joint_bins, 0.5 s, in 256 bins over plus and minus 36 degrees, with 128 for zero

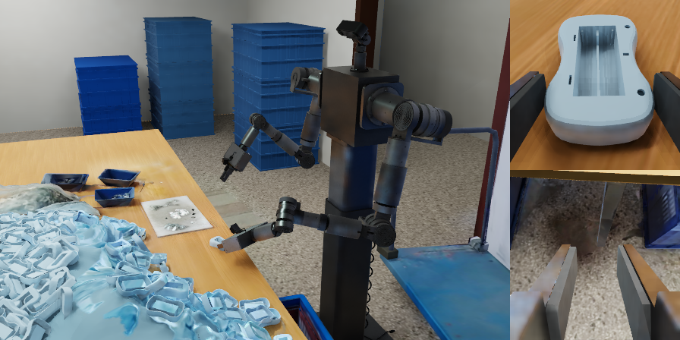R joints 102 -87 -78 -119 8 96 -11, 437 -362 56, 58 0 -81, 4 -100 2, 20. L joints -104 -84 112 -91 -53 57 49, 587 162 21, 39 -77 -50, -89 -46 0, 51. Camera 1038 1672 867, -33 -88 -34, -94 35 0

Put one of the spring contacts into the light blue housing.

137 129 124 128 126 144 132 62 123 128 130 134 121 130 136 115
